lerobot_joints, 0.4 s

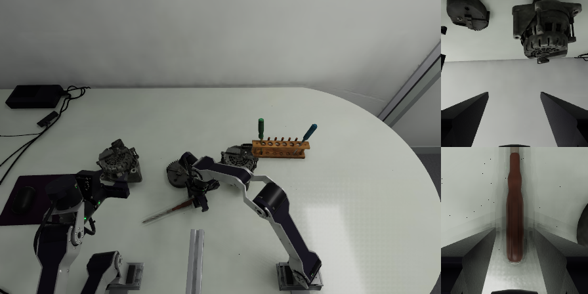R joints 48 130 89 -41 -17 114, 260 76 15, -13 30 -95, 91 42 1, 41. L joints 7 33 39 -35 11 6, 246 289 263, 88 -9 -47, 10 100 0, 76. Camera -82 -33 888, 57 0 -82, 0 -100 0
{"right_j1.pos": 47.6, "right_j2.pos": 129.9, "right_j3.pos": 89.3, "right_j4.pos": -40.9, "right_j5.pos": -17.0, "right_j6.pos": 114.4, "right_grip.pos": 47, "left_j1.pos": 7.0, "left_j2.pos": 33.4, "left_j3.pos": 39.4, "left_j4.pos": -34.9, "left_j5.pos": 11.0, "left_j6.pos": 6.4, "left_grip.pos": 86}

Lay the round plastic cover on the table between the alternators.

{"right_j1.pos": 47.6, "right_j2.pos": 128.5, "right_j3.pos": 90.6, "right_j4.pos": -44.0, "right_j5.pos": -17.0, "right_j6.pos": 114.3, "right_grip.pos": 48, "left_j1.pos": 7.1, "left_j2.pos": 33.4, "left_j3.pos": 39.4, "left_j4.pos": -34.9, "left_j5.pos": 11.0, "left_j6.pos": 6.4, "left_grip.pos": 87}
